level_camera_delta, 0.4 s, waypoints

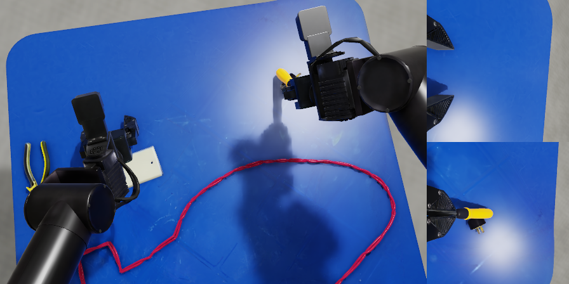R 166 911 324, -7 95 30, 97 0 23, 5. L -221 1011 282, -15 80 57, 97 0 26, 65. Camera 1028, 0 97 24, 100 0 0

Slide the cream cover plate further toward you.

R500486502500499500495 L520499488500500500499
